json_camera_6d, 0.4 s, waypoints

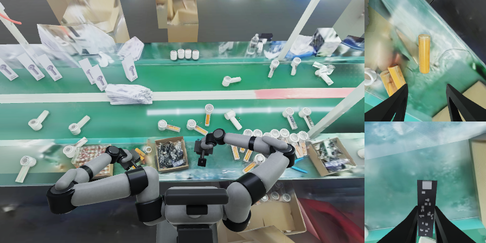R 118 186 1165, 0 52 85, -99 -14 9, 19. L -279 240 1120, -1 51 86, -72 59 -36, 46. Camera 1196, 1 -51 -86
{"right": {"position": [0.118, 0.186, 1.165], "rotation": [-0.167, 0.841, -0.514, -0.986, -0.142, 0.088], "gripper": 0.019}, "left": {"position": [-0.279, 0.240, 1.120], "rotation": [0.693, 0.623, -0.363, -0.721, 0.594, -0.358], "gripper": 0.046}}

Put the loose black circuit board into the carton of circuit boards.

{"right": {"position": [-0.016, 0.156, 1.168], "rotation": [-0.121, 0.857, -0.500, -0.993, -0.104, 0.062], "gripper": 0.000}, "left": {"position": [-0.279, 0.240, 1.120], "rotation": [0.693, 0.623, -0.363, -0.721, 0.594, -0.358], "gripper": 0.047}}
